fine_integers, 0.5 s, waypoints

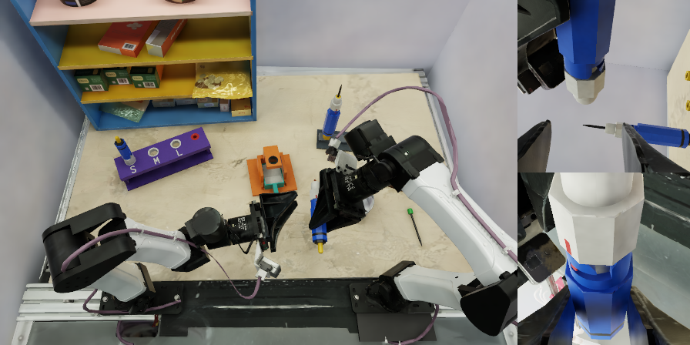R 112 -109 228, -8 60 -80, 0 -80 -60, 30. L 163 -54 218, 17 -98 13, -4 -13 -99, 43. Camera -165 22 949, 49 0 -87, -1 -100 0
11198,-10873,22796,-24956,-359,1016,3041,16308,-5427,21794,-2331,20118,-22968,4295

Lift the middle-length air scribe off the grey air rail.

9621,-10887,23696,-24628,-313,1677,0,16132,-5556,22382,-2078,19929,-23117,4332
